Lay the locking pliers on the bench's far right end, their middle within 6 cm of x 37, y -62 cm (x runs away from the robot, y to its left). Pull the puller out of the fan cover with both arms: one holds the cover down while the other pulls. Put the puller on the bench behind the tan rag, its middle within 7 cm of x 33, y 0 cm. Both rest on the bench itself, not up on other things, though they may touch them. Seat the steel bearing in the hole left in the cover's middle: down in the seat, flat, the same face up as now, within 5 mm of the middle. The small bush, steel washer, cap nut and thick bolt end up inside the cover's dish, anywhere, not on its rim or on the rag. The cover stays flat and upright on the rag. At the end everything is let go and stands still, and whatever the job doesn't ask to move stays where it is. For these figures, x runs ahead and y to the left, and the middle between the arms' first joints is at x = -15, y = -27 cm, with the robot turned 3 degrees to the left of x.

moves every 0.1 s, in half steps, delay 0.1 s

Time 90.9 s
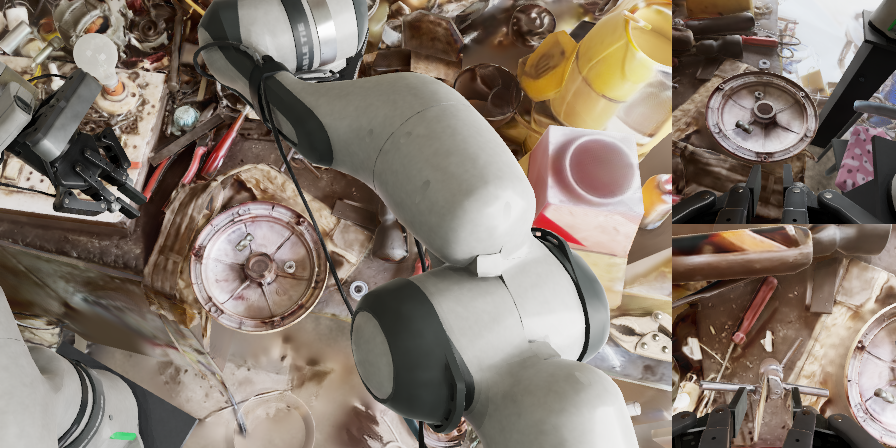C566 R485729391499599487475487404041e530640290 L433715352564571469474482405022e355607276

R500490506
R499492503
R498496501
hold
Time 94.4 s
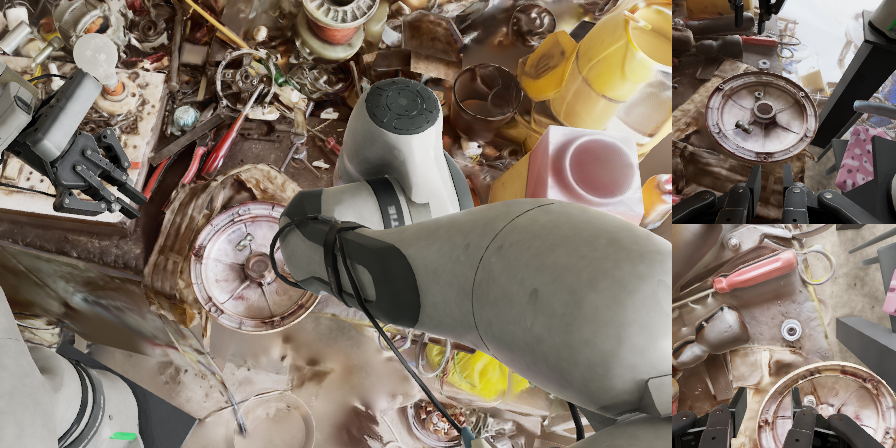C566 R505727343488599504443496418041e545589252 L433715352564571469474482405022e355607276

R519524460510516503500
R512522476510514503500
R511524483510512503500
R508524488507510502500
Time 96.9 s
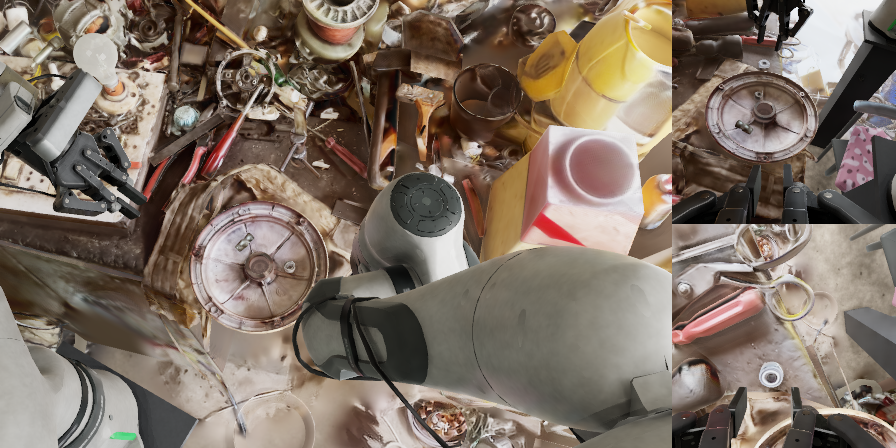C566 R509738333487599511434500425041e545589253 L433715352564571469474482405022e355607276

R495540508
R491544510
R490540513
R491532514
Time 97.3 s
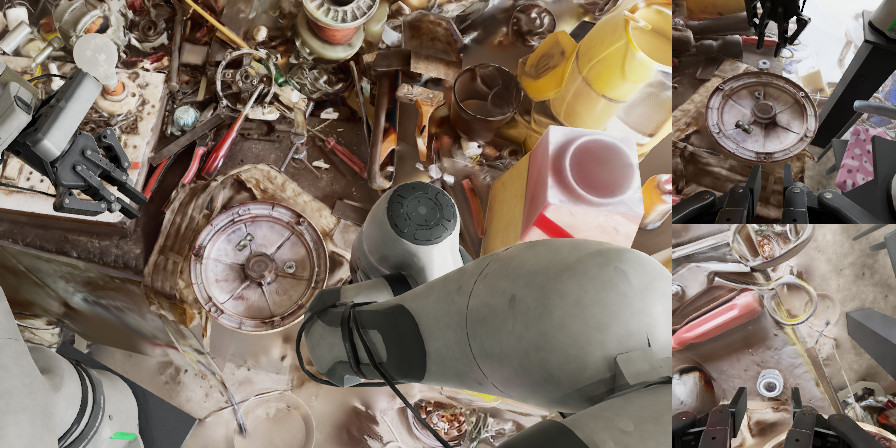C566 R509743333487599511434500425041e545591256 L433715352564571469474482405022e355607276

R492526514
R494522511
R494520511
R495518510
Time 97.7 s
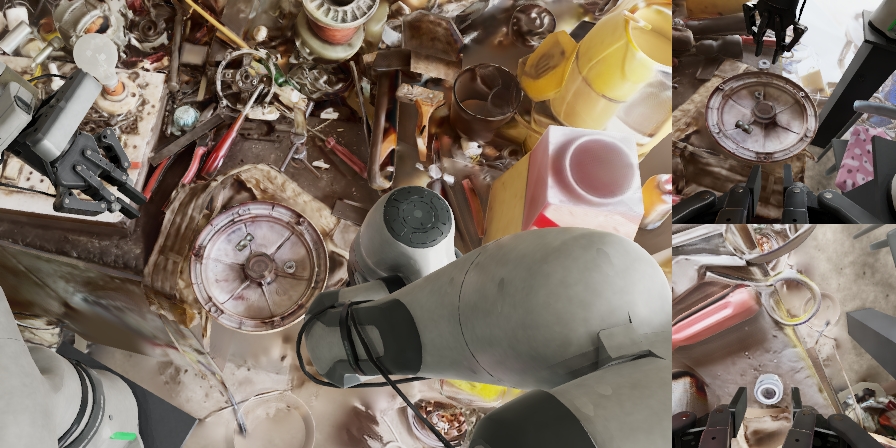C566 R508747334487599511434500425041e544594260 L433715352564571469474482405022e355607276

R495516510
R495514510
R495512508
R495510508e487508510
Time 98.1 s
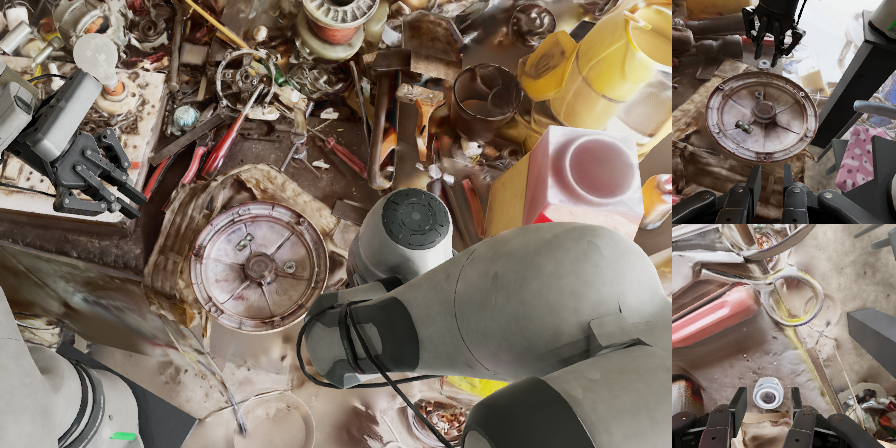C566 R508749334487599511434500425041e543595262 L433715352564571469474482405022e355607276

R497508508e488506507
R495508508
R496506506
R498504507
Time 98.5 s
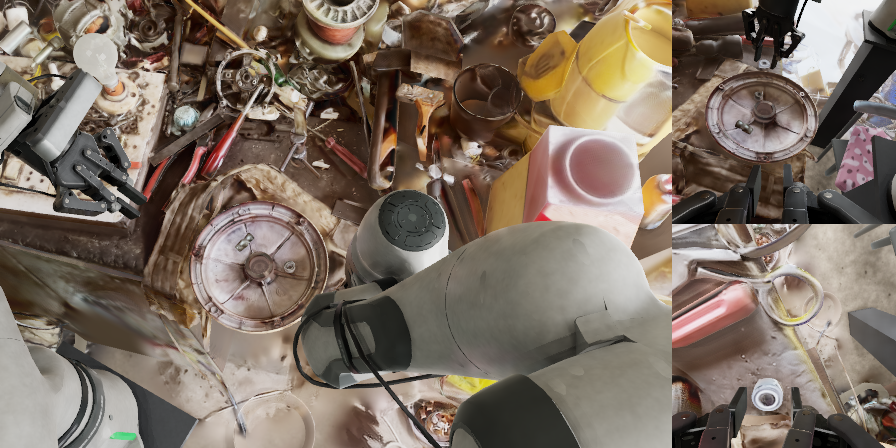C566 R508750334488599511433500425041e542596262 L433715352564571469474482405022e355607276

R498504507
R498502507
R498502507
R498502505
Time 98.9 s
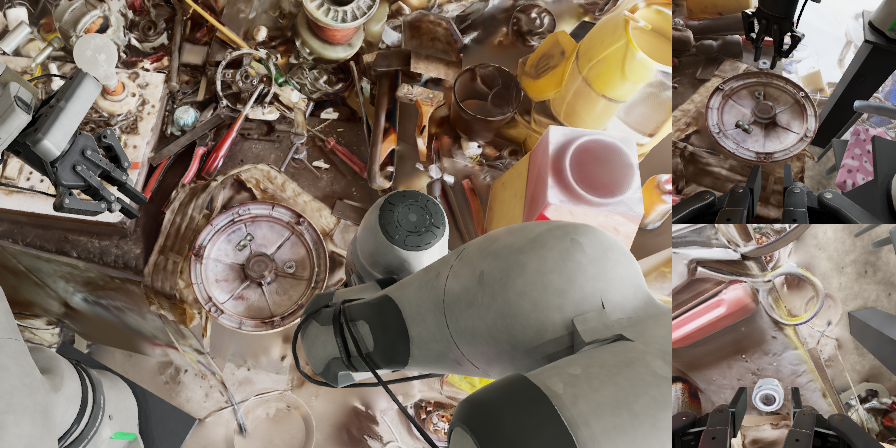C566 R508750335488599511433500425041e542596262 L433715352564571469474482405022e355607276

R497502503
hold
hold
hold
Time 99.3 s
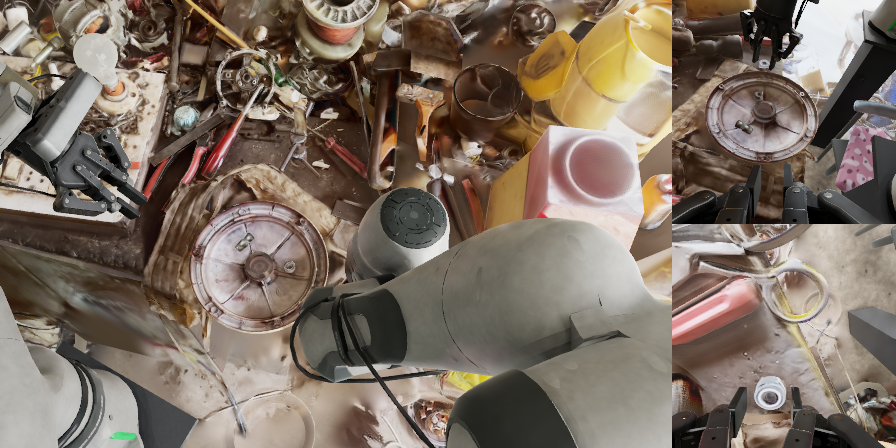C566 R508750335487599511434500425041e542596263 L433715352564571469474482405022e355607276

hold
hold
R501500497500500500460
R499500498500500500460
R501500497500500500462
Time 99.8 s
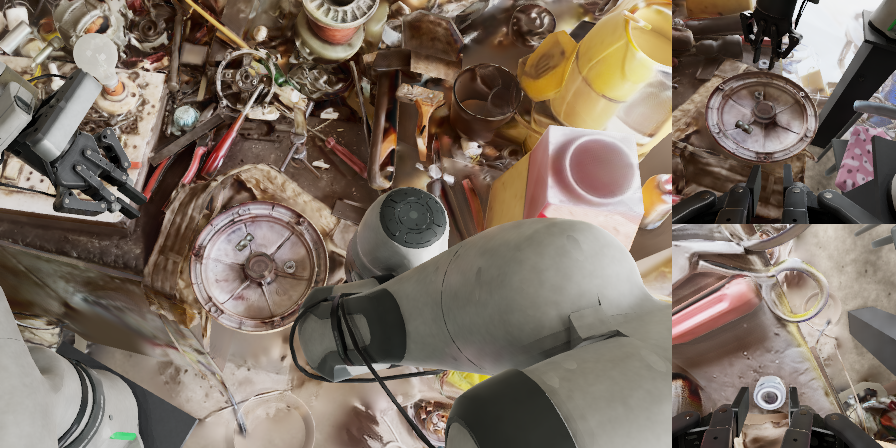C566 R507751335487599511434500425032e542596263 L433715352564571469474482405022e355607276

R501500497500500500473
R501500497500500500474
R501500497500500500474
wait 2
R503488497
R504476494
R488442485
R471408475
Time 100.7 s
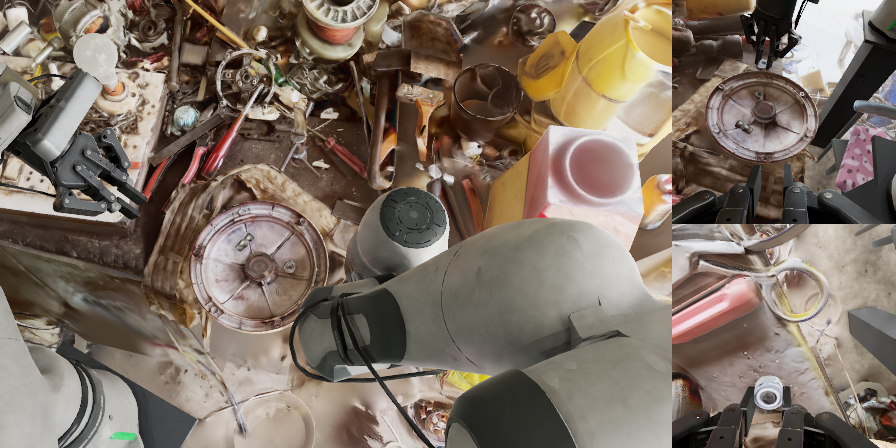C566 R507750335487598511434500425027e542596262 L433715352564571469474482405022e355607276

R447402480496498495490
R435408487495496491490
R433428494494498490490
R428446508493498488490
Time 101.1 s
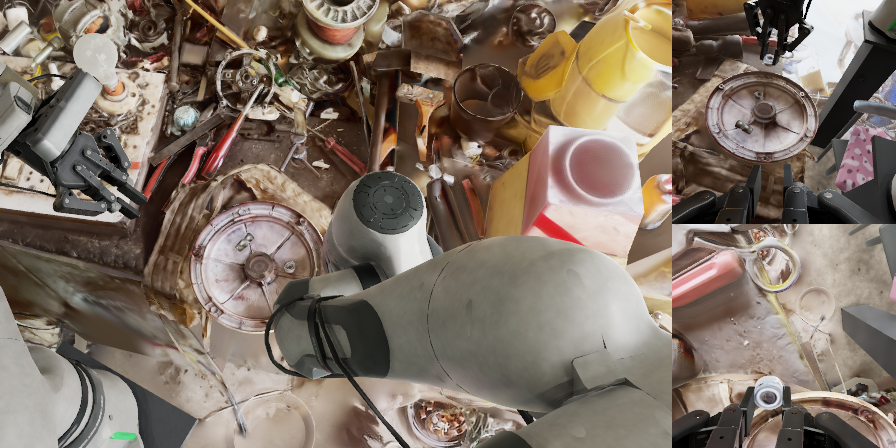C566 R499740334487599510436500423027e540592256 L433715352564571469474482405022e355607276

R430460519492498486490
R438470528492498486490e458510501
R434474534492500486490e450516511
R429480538492500486490
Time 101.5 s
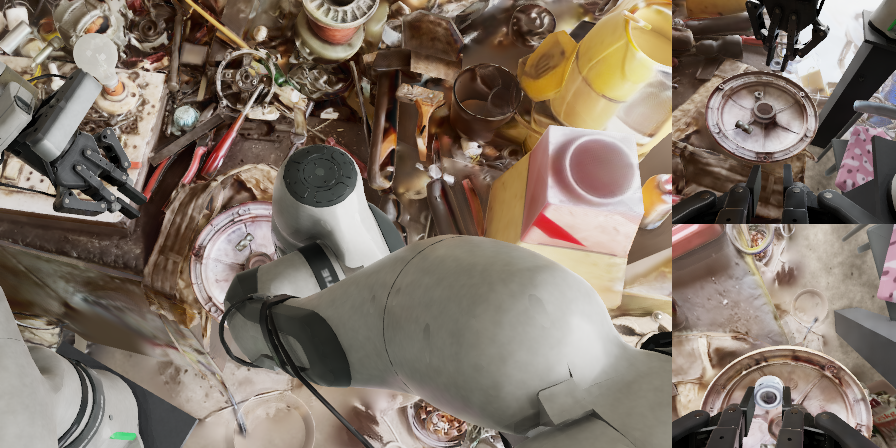C566 R487733335491599507439500421027e535591253 L433715352564571469474482405022e355607276

R426484537492500486490
R441506536493500488490
R460522535496500489490
R476534533496502489490e450538530
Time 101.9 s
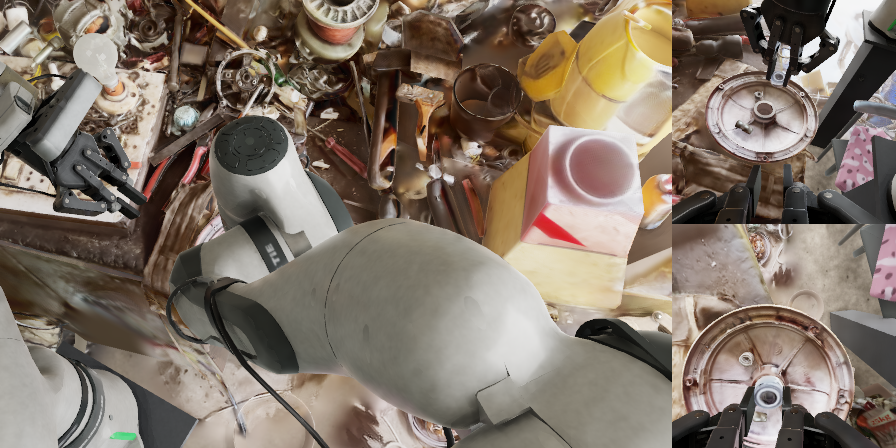C566 R475731338495600504441500419027e528594255 L433715352564571469474482405022e355607276

R486534529496502489490e449536524
R484528525496502491490
R484518519497502493490
R491514514
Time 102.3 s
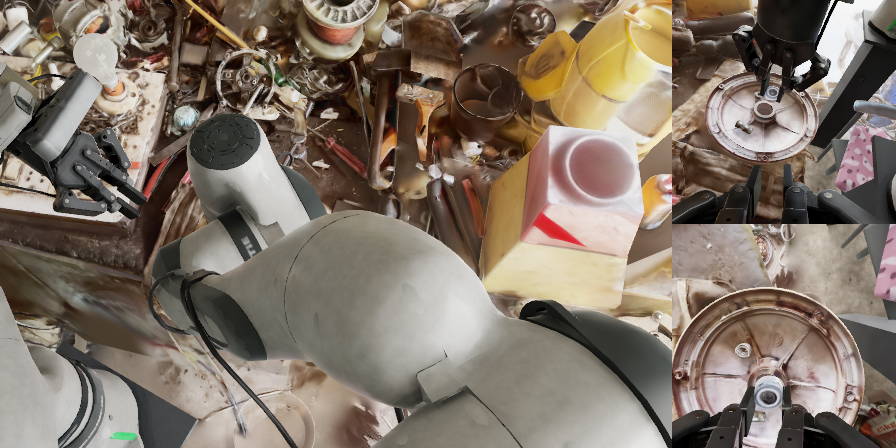C566 R471736340498600502442501419027e523598258 L433715352564571469474482405022e355607276

R501512513
R504514511e470512499
R505508509e469510493
R501508508
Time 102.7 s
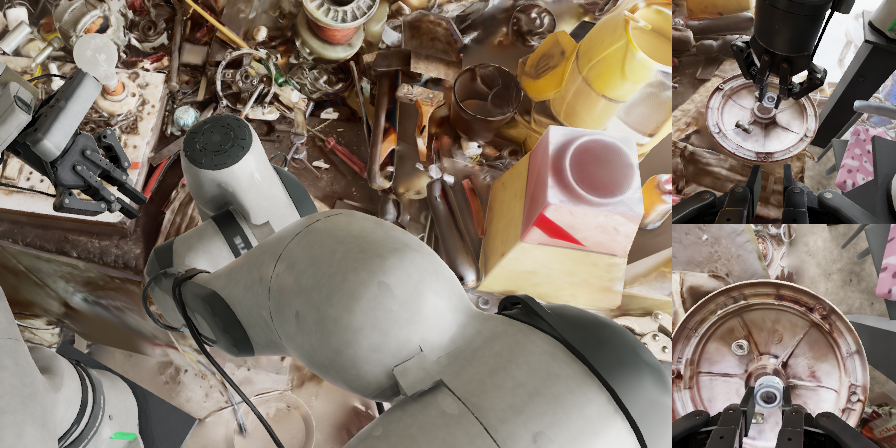C566 R471739341499600502441501419027e520600260 L433715352564571469474482405022e355607276

R498506507
R501504508
R504502511
R505500513
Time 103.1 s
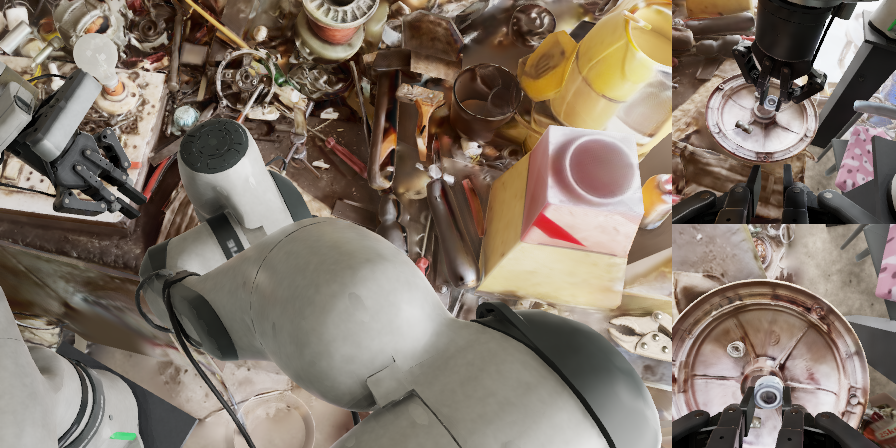C566 R470740341500600501441501419027e517601259 L433715352564571469474482405022e355607276

R502498512
R502496512
R502496510
R501498508
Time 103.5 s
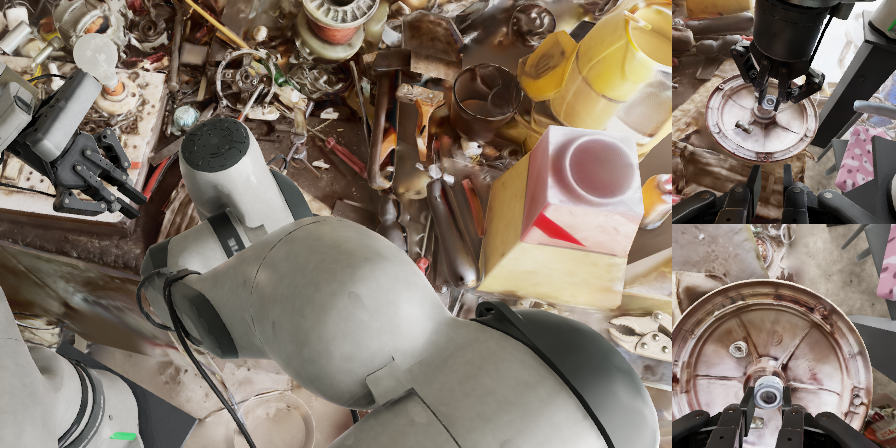C566 R470740341500600502441501419027e517601259 L433715352564571469474482405022e355607276

R501500504
hold
hold
hold
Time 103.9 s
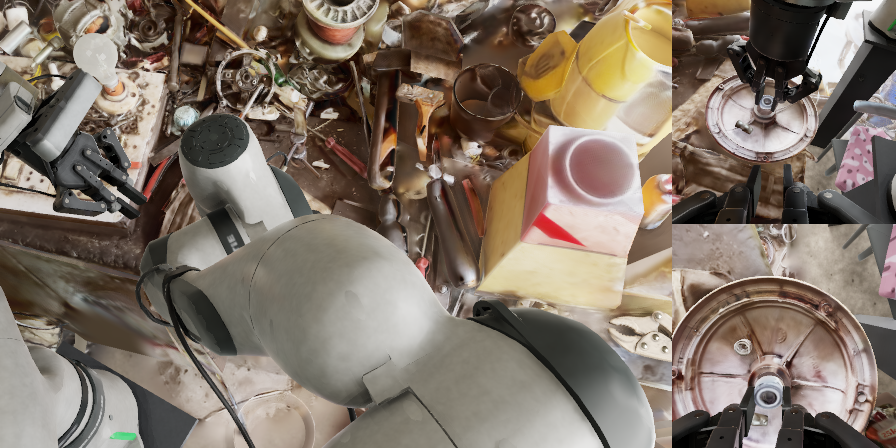C566 R470740342500600502441502420027e517601259 L433715352564571469474482405022e355607276

hold
hold
hold
R502502499500500504490
R502506499499500509490
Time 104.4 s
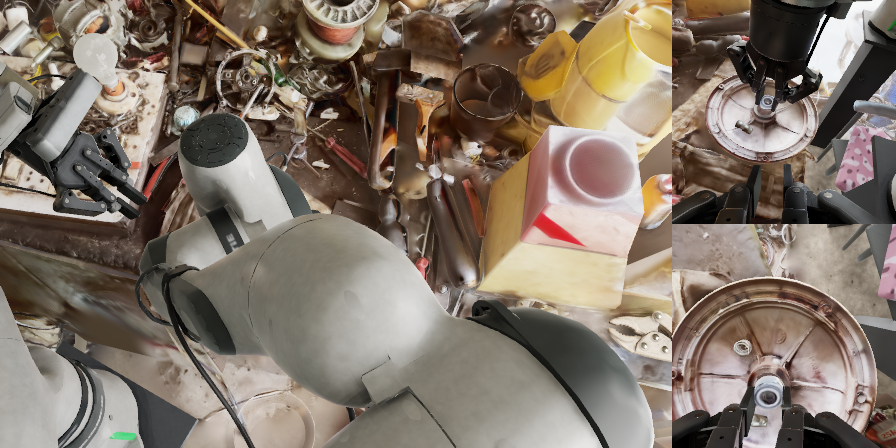C566 R470740342500600501441501420027e517601259 L433715352564571469474482405022e355607276

R502510499501500508490
R504514500
R502516499e489504498
R497516499e486506497
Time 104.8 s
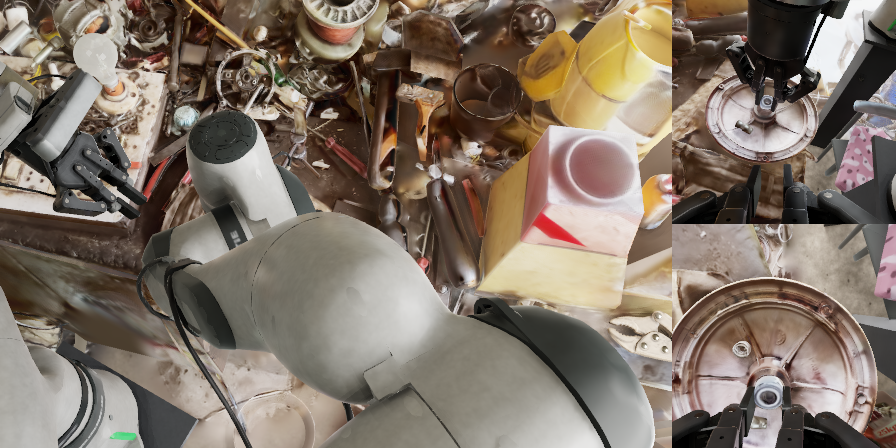C566 R471741342498600500441499420027e517602260 L433715352564571469474482405022e355607276

R499514503
R500512504
R503508507
R504508511
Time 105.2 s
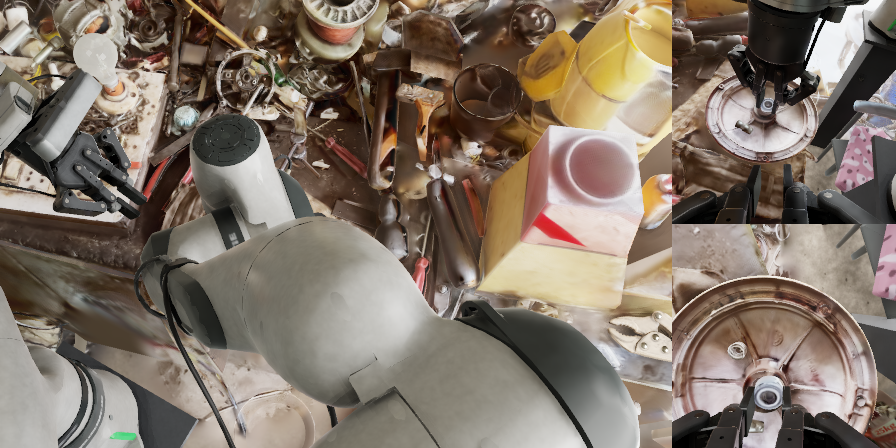C566 R470742342498600499441498420027e515602259 L433715352564571469474482405022e355607276

R502508510
R499506509e485506495
R495506508e483506494
R492506507
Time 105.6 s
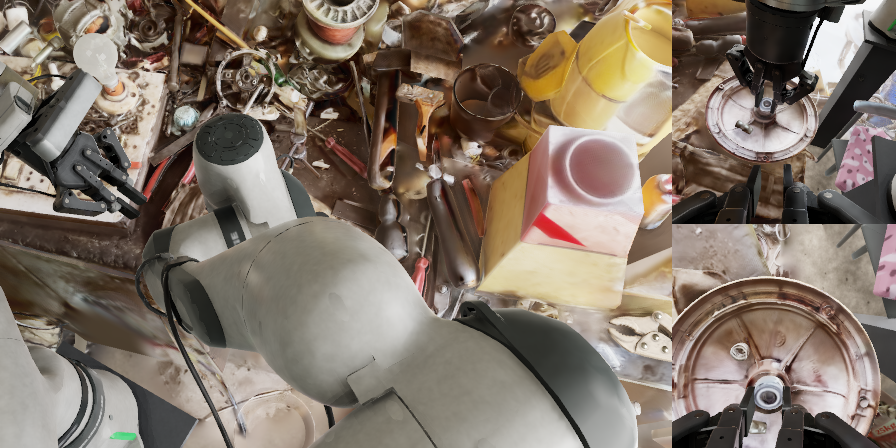C566 R471742342497600499441498420027e515602259 L433715352564571469474482405022e355607276

R492508507
R494510507
R496512506
R498512505
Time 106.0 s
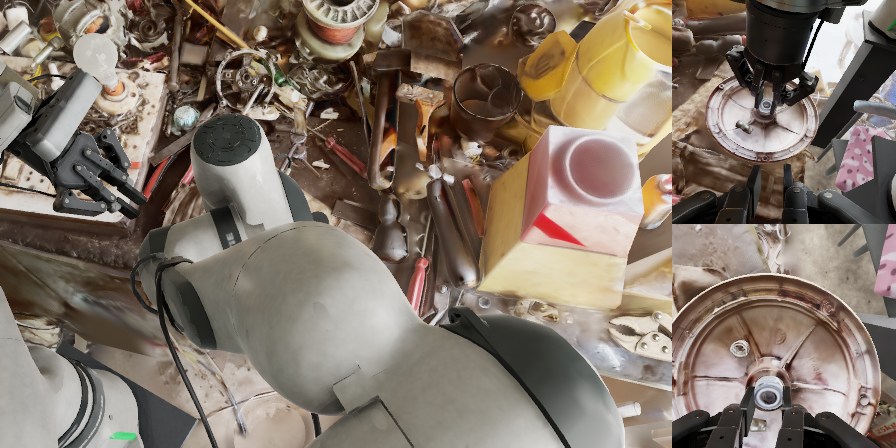C566 R470742343497600500441498419027e513603258 L433715352564571469474482405022e355607276

R498512505
R497512503e487506499
R497512503e487506499
R497510503
R499510503
R501506502
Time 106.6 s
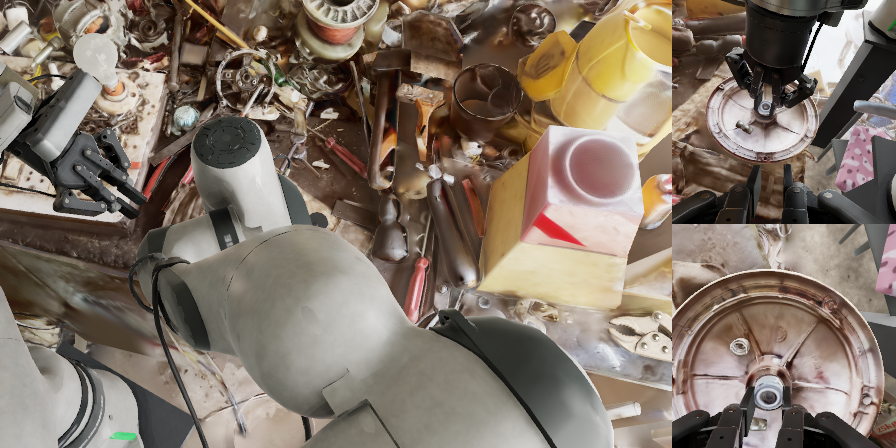C566 R470743343497600501441499419027e512603258 L433715352564571469474482405022e355607276

hold
hold
R503502501500500500514
R502502499500500500514
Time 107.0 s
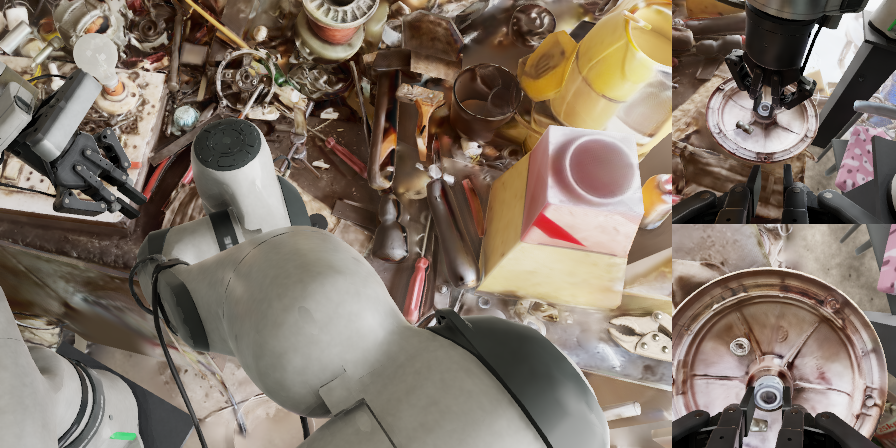C566 R470744343497600501441499420027e512604258 L433715352564571469474482405022e355607276

R502502499500500500514
R502500499500500500506
R503498497
R503498497
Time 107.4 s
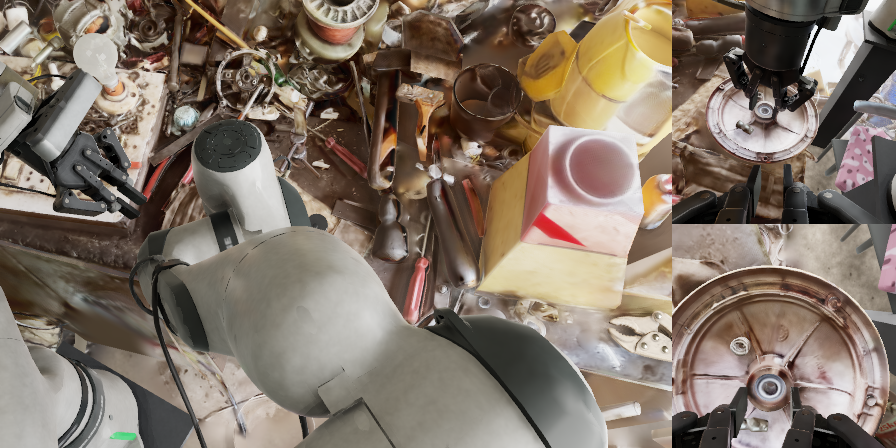C566 R470744343497600502441499420040e511604259 L433715352564571469474482405022e355607276

R503498497
R503498497
R503498497
R503498497
R503498497
R503498497
R503498497
R503498497
R503498497
R503498497
R503498497
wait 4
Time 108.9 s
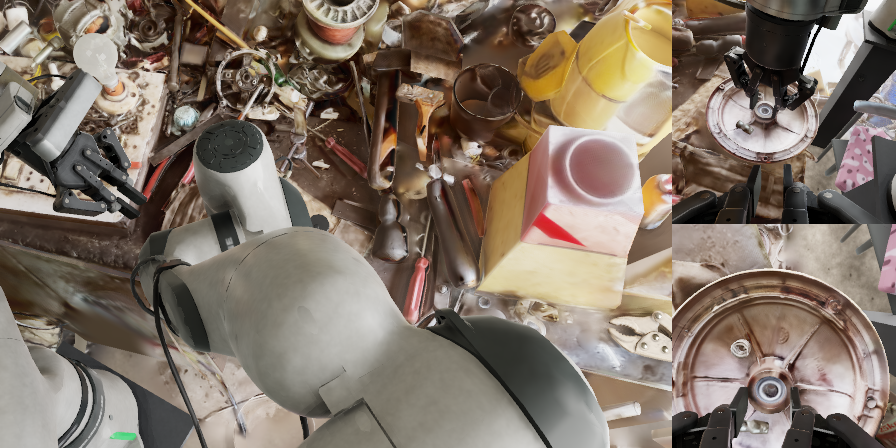C566 R470744343497600502441499420040e512603258 L433715352564571469474482405022e355607276

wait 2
R506470498 L478502521505498507500
R513440495500504500500 L459504544510498513500
R519414495500506500500 L440504562512496519500
R545422483499514498500 L429502572511496524500
R568440471499522498500 L424504575512496525500
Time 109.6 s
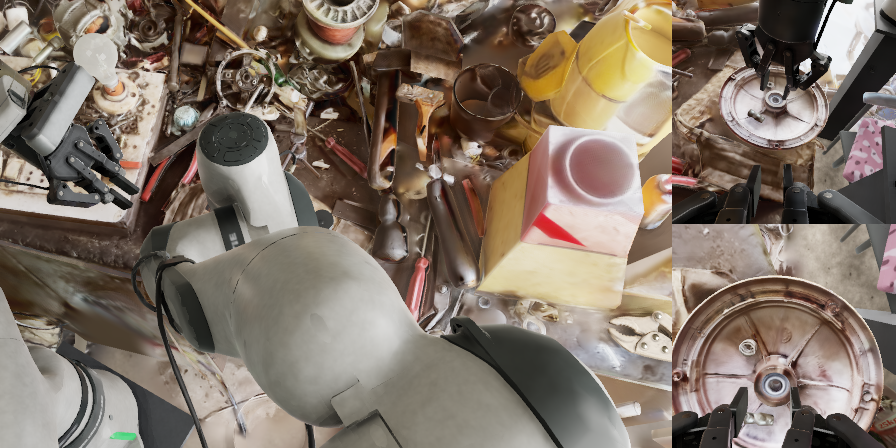C566 R472738343496600502440500420040e514600256 L429716357561575474477485404022e355606276

R588464462499530498500 L422506575510498526500
R571480466499524498500 L441506557506500521500
R569486469502526499500 L443506558507500523500
R571486473504528499500e523472465 L443508563509500524500
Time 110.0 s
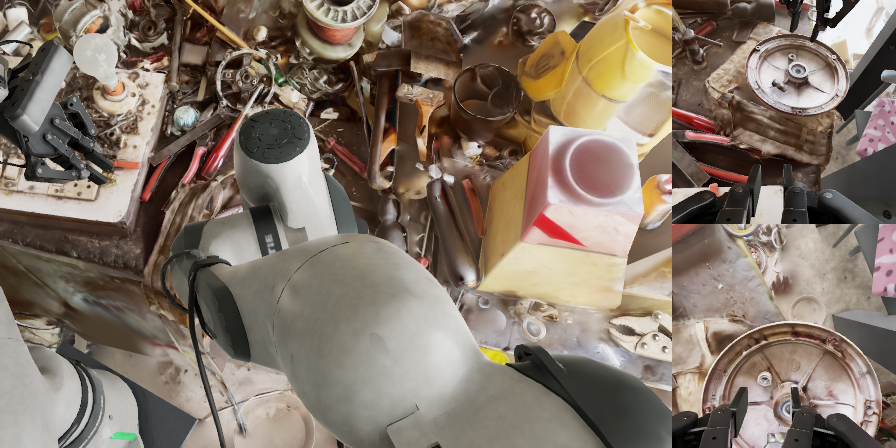C566 R484733339497600501431498427040e520594251 L419716366555581481482489402022e357604277

R580488473504532499500e526472462 L436508572510500526500
R559486479504526500500 L448506559506500521500
R556486478505528502488 L444506560506500521500
R560484479506530504488 L440510566507498523500
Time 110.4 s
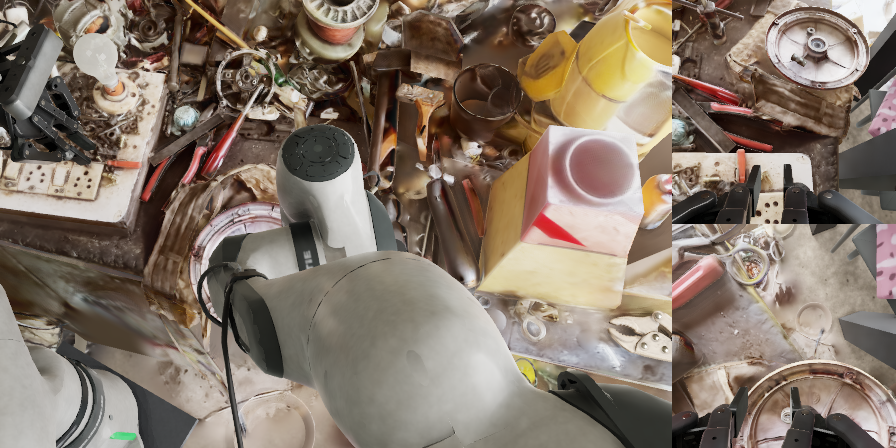C566 R496733335499600502423500436038e523591247 L412717374548587486484493401022e360601280

R572484476506534504492 L430510574509498524500
R556484483505528502500 L444508560506500521500
R558484484505530502500 L444510565506500521500
R563484486505532502500e525482471 L443514574507498523500e522484562
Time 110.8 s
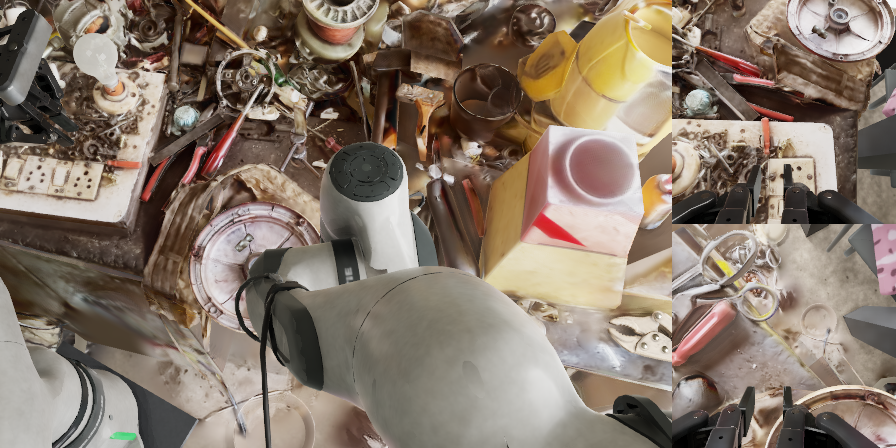C566 R507734331498600503415500447028e527588244 L404718382540591492487497401022e362599284

R572486487507536502500e526482473 L440518583508498525500
R575488488507538502500 L457528589506498521500
R569492490506540504500 L477538595505500518500
R564492494506540504500 L492544595504502516500
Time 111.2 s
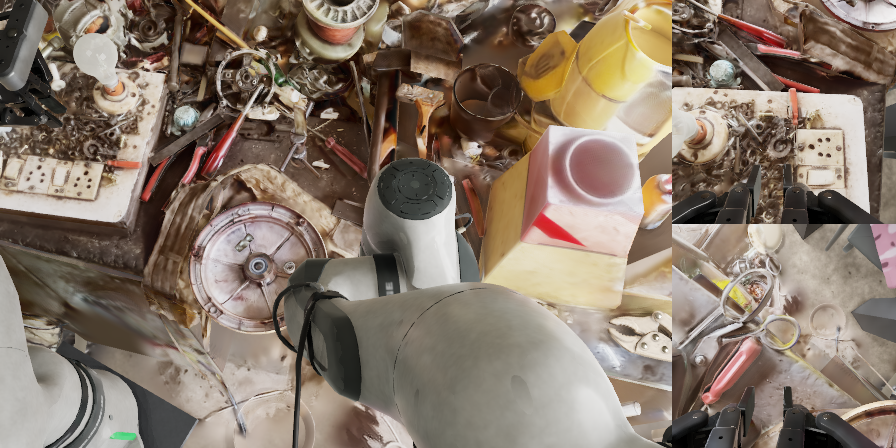C566 R519734327500600504408501461028e531586241 L398721392533594497490500401022e363598292

R570492499508544503500 L496530572501502513500
R574492502508546503500 L493514548500502511500
R560494505508540503500 L486500529501502508500
R562496506508540503500 L480496521503502507500
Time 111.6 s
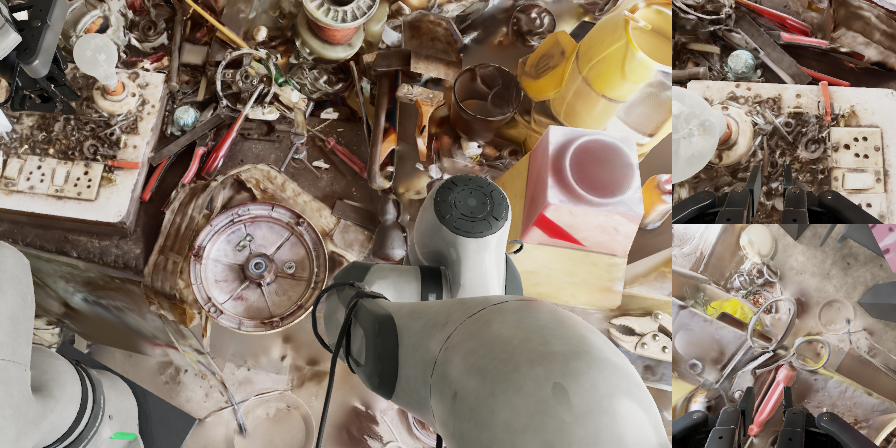C566 R532735324500600504402501480028e533585240 L400726400530595497490500401022e363600302

R570496509509542501500 L479496517502502506500
R569496512509540501500e483504500 L482496515500502506500
R563502519508532499500 L486496514
R555506526507522497500 L493496509
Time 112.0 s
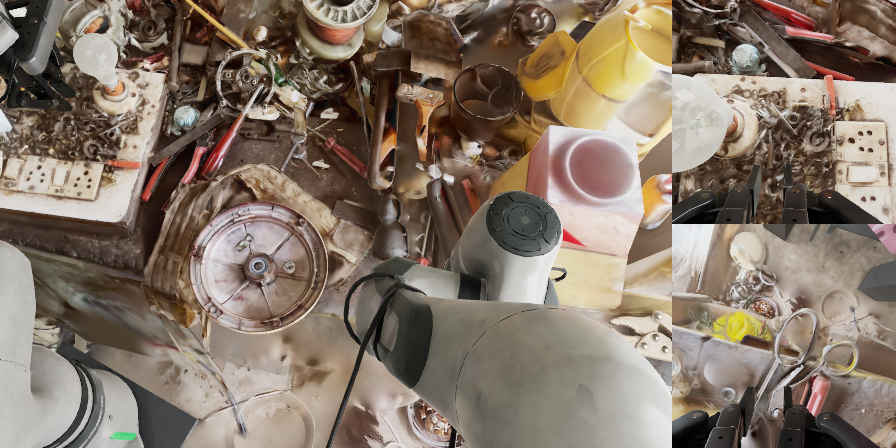C566 R542736321498600505400498500028e533585239 L398726402529596498490501400022e363600303

R551508532506512493500 L497498503
R547508533506508493500e448522527
R540506536506506493500e448524527 L500500496
R532504539506504493500 L500500494
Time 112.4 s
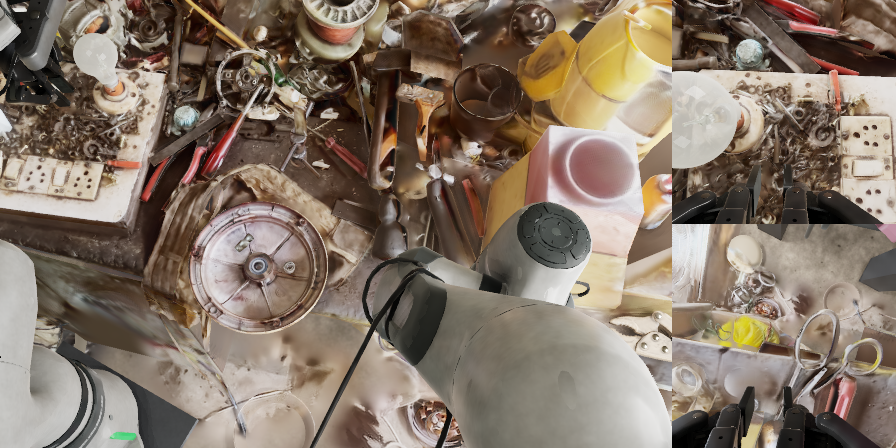C566 R548738319498600506400497508028e531586241 L397726403527596498489501401022e365599304

R529500542506504493500 L500500496
R527498541504504494500 L502500495
R525498542505502496500e461522521
R524500540506502498500e462522523
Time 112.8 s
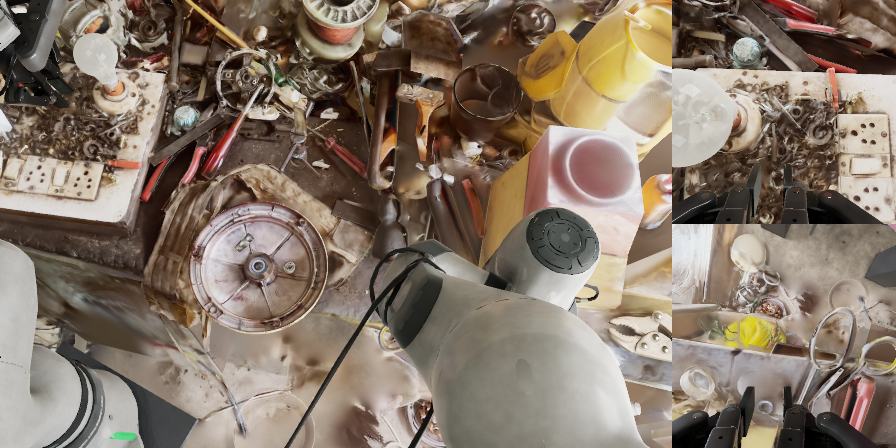C566 R552740320499600507401499510028e527588242 L397726403526596497489500401022e365598304

R517498538
R513496538
R506494538 L503498501
R502492538 L503498501
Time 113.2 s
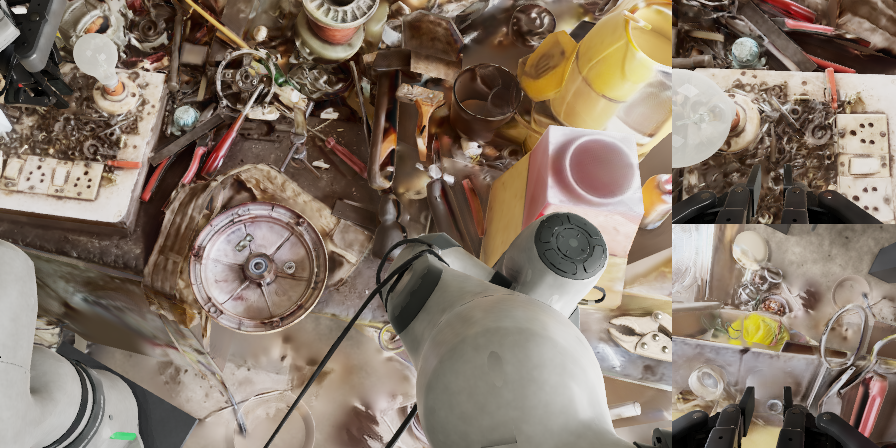C566 R555740320500600508401499511028e524589244 L397726403526596497489500401022e365598304

R501492536
R499492537
R501494530
R502496521
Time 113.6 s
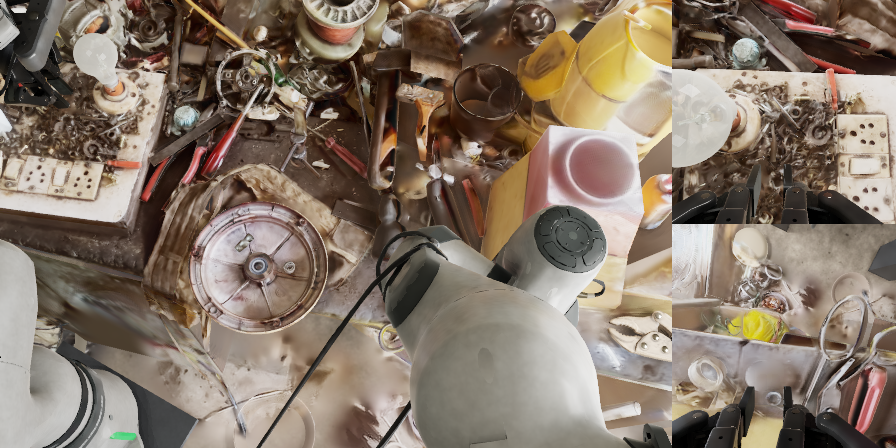C566 R555740323500600509401499511028e523590244 L397726403527596497489500401022e365599304

R502500510
hold
hold
R499502496
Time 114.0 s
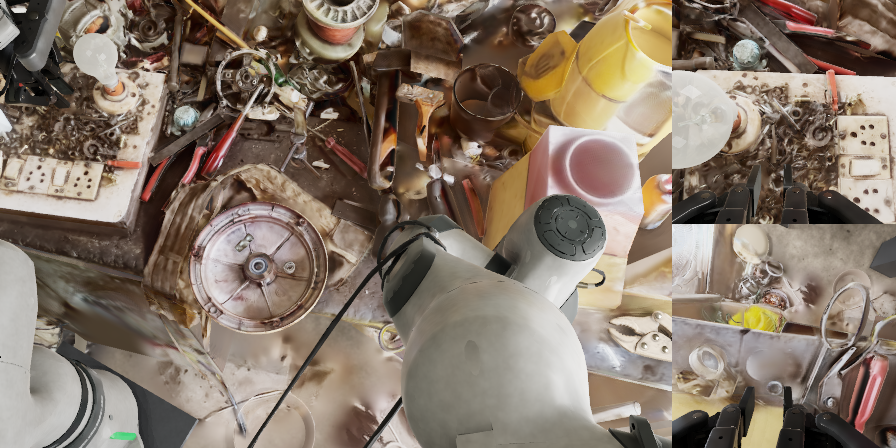C566 R555739325501600509401500511028e522590245 L397726403527596497489500401022e365599304

hold
hold
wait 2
R500518504 L506518500
R499534509 L510532498
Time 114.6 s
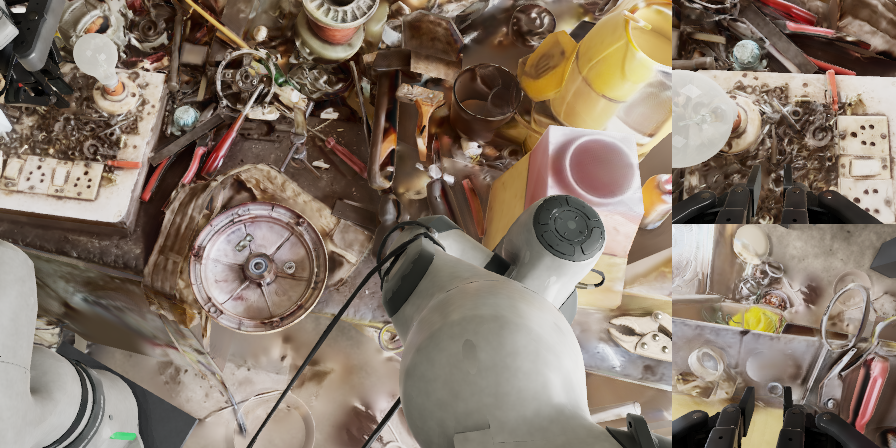C566 R555740325500600509401499511028e522591246 L397726403528596497489500401022e364599304

R503538514 L513540499
R511540517 L515546501
R512536521502500493500 L515546505
R512530519502500493500 L511542506
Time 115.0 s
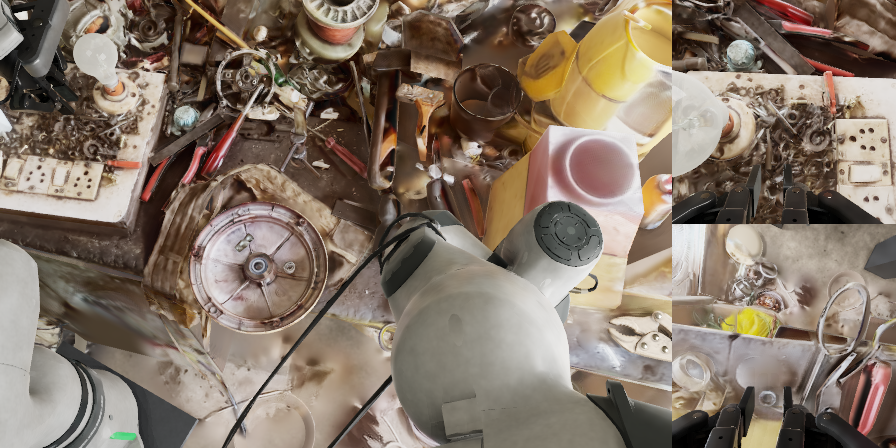C566 R554745325498600508401497511028e521593250 L399730402529596495488499401022e364600306

R511526517502500493500 L509538507505498502500
R510522515502500493500 L507534508506496504500
R512518515502500493500 L507530508504496505500
R512516515502500495500 L508530505504496505500
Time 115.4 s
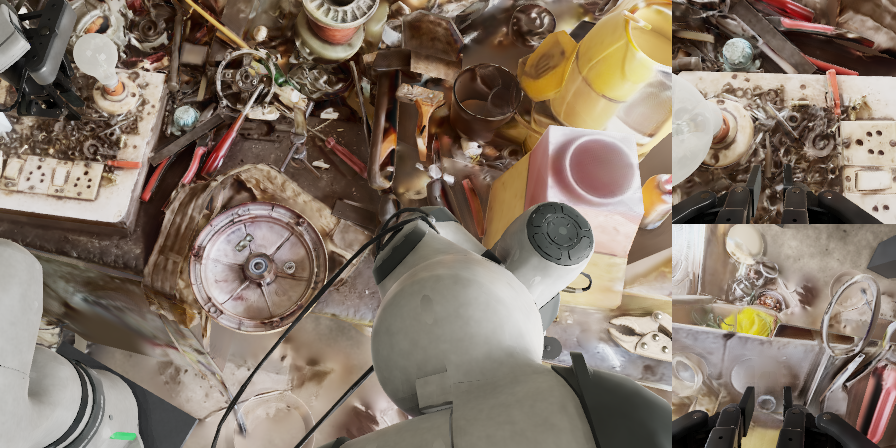C566 R554749326498600508401498511028e519597254 L400733402529595495487499401022e362602308

R511512513 L509526507504496505500
R511512513 L507524508504496505500
R511508511 L505522507504496505500
R509508512 L505522507504496505500
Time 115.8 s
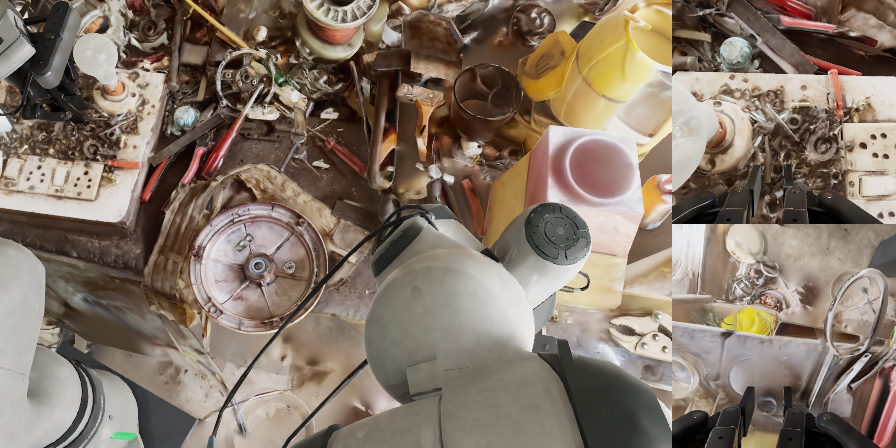C566 R554751327498600508401498511028e518598256 L400735401529595495487499401022e362603309

R508506510 L503520507504496505500
R508506510 L503518507504494505500
R510504509 L503516507504494505500
R509502507 L503514507504496505500
